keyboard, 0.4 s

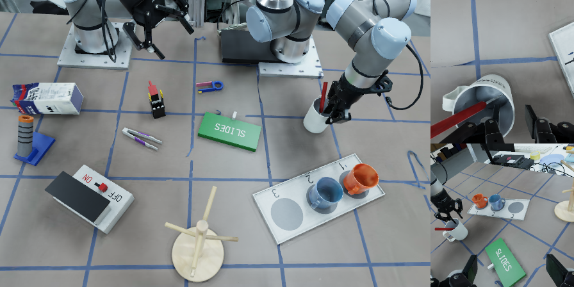R -49 445 517, 67 62 -42, -68 27 -69, 88. L 404 669 509, 0 100 4, -2 3 -100, 36. Camera 772, 7 86 51, 100 -8 0

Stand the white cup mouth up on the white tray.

L> f4
